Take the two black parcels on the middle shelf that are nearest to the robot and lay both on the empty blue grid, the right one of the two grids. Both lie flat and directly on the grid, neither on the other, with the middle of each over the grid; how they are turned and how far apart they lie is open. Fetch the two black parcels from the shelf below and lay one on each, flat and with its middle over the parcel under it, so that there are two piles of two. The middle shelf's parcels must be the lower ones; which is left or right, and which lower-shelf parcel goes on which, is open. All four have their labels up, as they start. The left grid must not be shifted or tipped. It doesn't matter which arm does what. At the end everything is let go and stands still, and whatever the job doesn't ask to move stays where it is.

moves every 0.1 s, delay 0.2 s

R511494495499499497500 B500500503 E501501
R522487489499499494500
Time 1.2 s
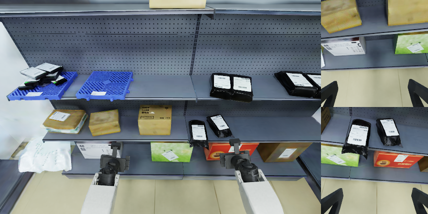C542 R591684365511561579598482499089e582656213 L444689363492562578599514499090e451656212 E500542

R539478481498498489500
R549472476497497486500
R555469473496497485500
R558467472496497484500
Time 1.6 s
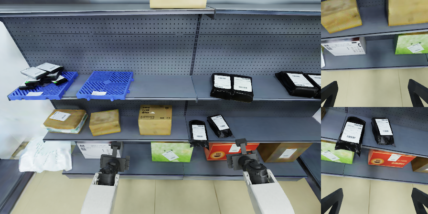C542 R600679360515562577597474502089e589654210 L444689363492562578599514499090e451656212 E500542

R556466471496496484500
R556467470496496484500
R558466469495496483500
R559466469495496482500
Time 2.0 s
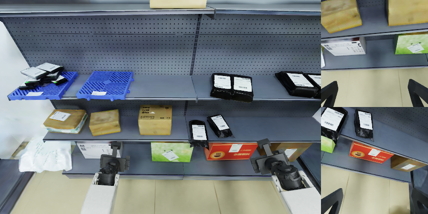C542 R625664348525561575589454508089e613645200 L444689363492562578599514499090e451656212 E500542

R558465469495495482500
R559464468495495482500
R558465468495495482500
R557466469494495483500
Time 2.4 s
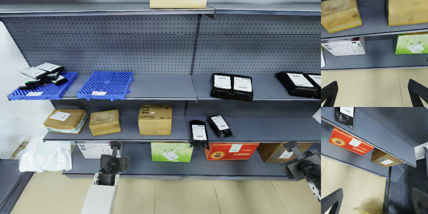C542 R649651337536559572577437514089e632632191 L444689363492562578599514499090e451656212 E500542

R556467468494495483500
R558466467494495482500e526456468
R561464465494494481500e519460467
R564464464493495481500e513465467
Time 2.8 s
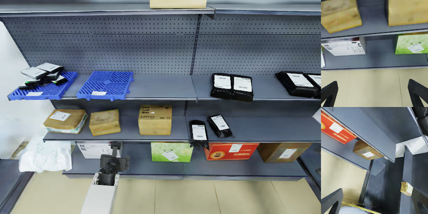C542 R667640329543556571564426519089e645618182 L444689363492562578599514499090e451656212 E500542

R564465464493495481500e508470469
R563467464493496481500e503477472
R554475469494497485500
R542484474495497489500
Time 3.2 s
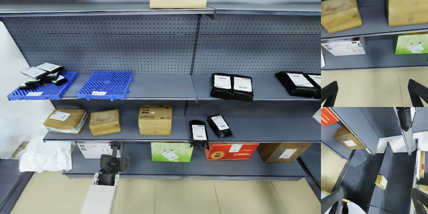C542 R691623317551548571543414527089e649607172 L444689363492562578599514499090e451656212 E500542

R527492482495497493500e491506492
R521493486497499494500e487517498
R510495495
R502500499
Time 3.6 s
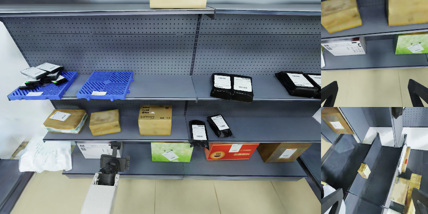C542 R707615308557544570528410534089e648603166 L444689363492562578599514499090e451656212 E500542

hold
R497500501
R497500501
R498500502
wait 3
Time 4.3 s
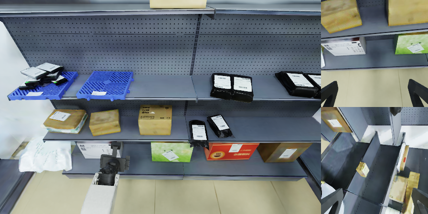C542 R709614306557543570528410533089e646607166 L444689363492562578599514499090e451656212 E500542

hold
B503501505
B506502511
B509503516
B511503518
B512504519
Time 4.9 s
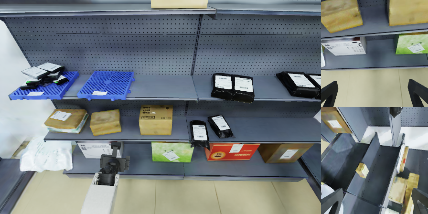C542 R708614309557543570527410534089e646607168 L442689363491562578599514500090e451656212 E500542

B512504519
B512505519
B512505519
B512505519
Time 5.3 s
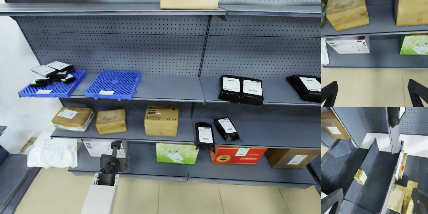C541 R708611311556543571527410534089e647603169 L442686364491562578599514500090e451653213 E500542

B512505519
B512505519
B512505519
B512505519
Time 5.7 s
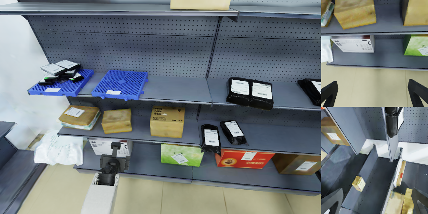C542 R708615305557543570528410533089e644607165 L442689362492562578599514499090e449657211 E500542

B512505519
B512504518
B512504518
B512504519
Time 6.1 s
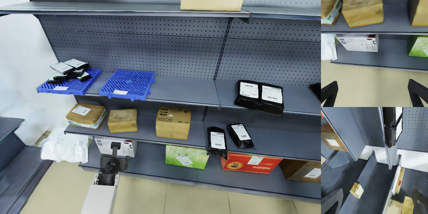C541 R708613309557543570527410534089e646605168 L442688363491562578599514500090e451655212 E500542

B512505519
B512505519
B512505519
B512505518
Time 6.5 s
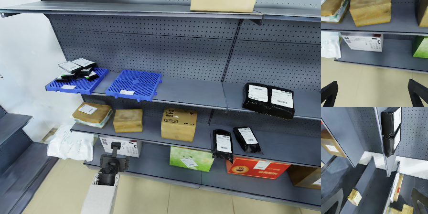C542 R707616311556543571527410534089e646608169 L441691363491562578599514501090e451658212 E500542

B512505518
B512505519
B512504519
B512504519
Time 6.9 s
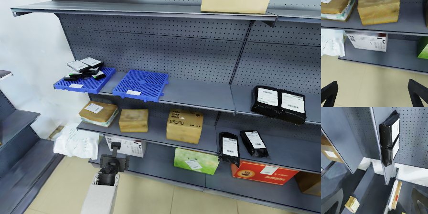C541 R711611307557543570527410533089e648604167 L445686363492562578599514499090e453653212 E500542

B512504519
B512505519
B512505519
B512505518
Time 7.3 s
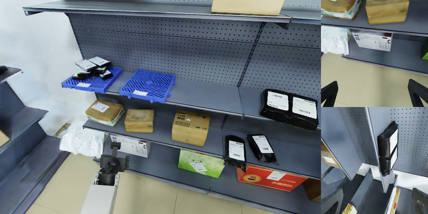C542 R710615313556543571527410534089e648608171 L444690366491562578599514500090e452657215 E500542

B512505519
B512504519
B512504519
B512504519
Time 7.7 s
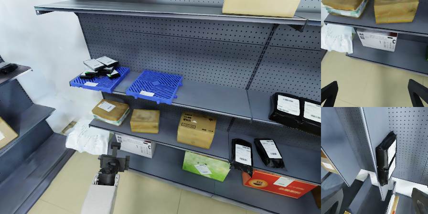C541 R707612309557543570527410534089e645605168 L441687363491562578599514500090e449654212 E500542

B512505518
B512505518
B512505518
B513504519
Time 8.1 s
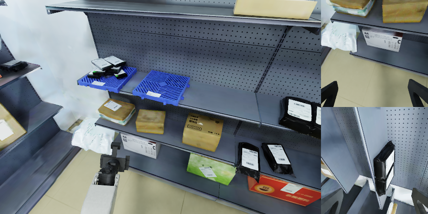C541 R705609308557543570527410533089e643601167 L439684363492562578599514500090e447651211 E500542

B513504519
B513504519
B512504519
B512505519
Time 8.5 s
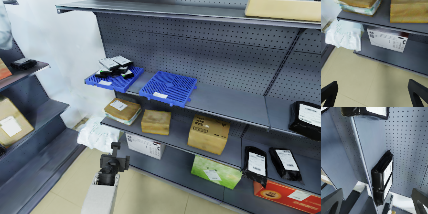C542 R708613305558543569528410533089e644606165 L443688363493562578599514498090e449655212 E500542

B512505519
B512505519
B513504519
B513504519
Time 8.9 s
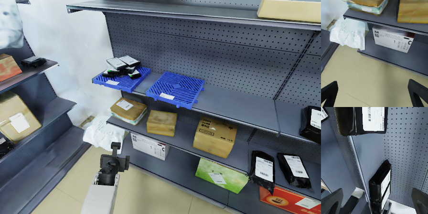C542 R708613309557543570527410534089e646605168 L442687363491562578599514500090e450655212 E500542

B513504518
B512504518
B512504518
B512504519
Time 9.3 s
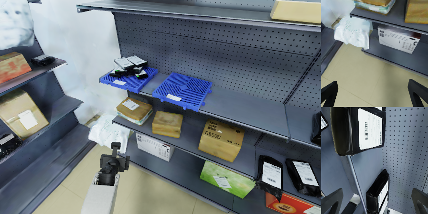C542 R710615306557543570527410534089e648608165 L444690360491562578599514500090e453657208 E500542

B512505519
B513505519
B513505519
B513504519
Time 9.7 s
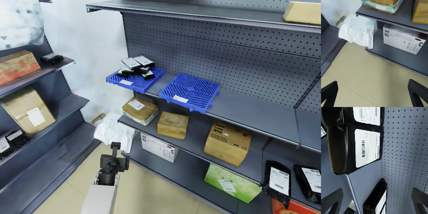C541 R707613310556543570527410534089e645605169 L441688364491562578599514500090e449655213 E500542

B512504519
B512504519
B512504519
B512504518
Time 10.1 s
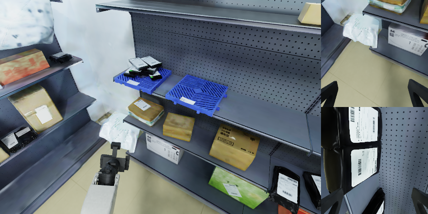C542 R708616308557543570527410533089e645609167 L443691364492562578599514499090e450658213 E500542

B513504519
B513504519
B513504519
B513504519
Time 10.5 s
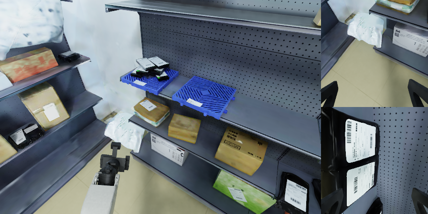C541 R704614305557543570527410534089e642606164 L438688359491562578599514500090e446655208 E500542

B509503513
B506502507
hold
hold
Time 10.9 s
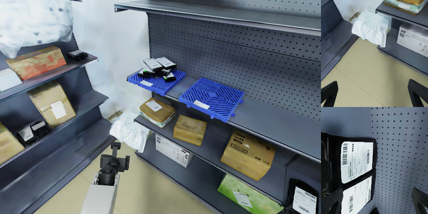C542 R709618307557543570527410534089e647610165 L443692361491562578599514500090e451659210 E500542

hold
E280475
E280475
E316489
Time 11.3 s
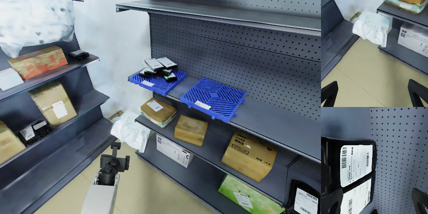C542 R709618306557543570527410533089e647610165 L444692361492562578599514499090e451659210 E495541

E389500
E461500
hold
hold
